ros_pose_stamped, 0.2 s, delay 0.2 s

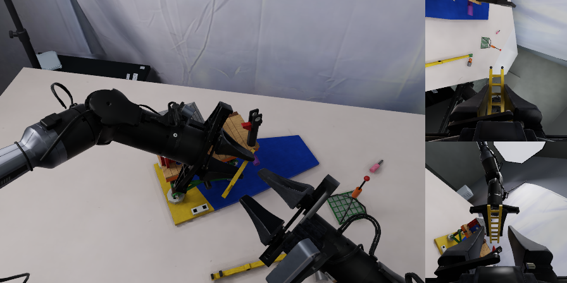R 226 -83 313, 56 82 10, 42 -39 82, 47. L 283 -51 293, 10 -88 -47, 44 -38 81, 29. Camera -16 -55 734, 60 10 -79, 16 -99 0
right_pose: {position: {x: 0.2258, y: -0.0827, z: 0.3130}, orientation: {x: 0.380, y: 0.553, z: 0.741, w: 0.000}}
right_gripper: {position: 0.0471}
left_pose: {position: {x: 0.2833, y: -0.0507, z: 0.2934}, orientation: {x: 0.828, y: 0.219, z: -0.074, w: 0.510}}
left_gripper: {position: 0.0291}

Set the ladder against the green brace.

right_pose: {position: {x: 0.2268, y: -0.0819, z: 0.3133}, orientation: {x: 0.381, y: 0.552, z: 0.742, w: -0.002}}
right_gripper: {position: 0.0478}
left_pose: {position: {x: 0.2832, y: -0.0507, z: 0.2933}, orientation: {x: 0.828, y: 0.219, z: -0.074, w: 0.510}}
left_gripper: {position: 0.0000}
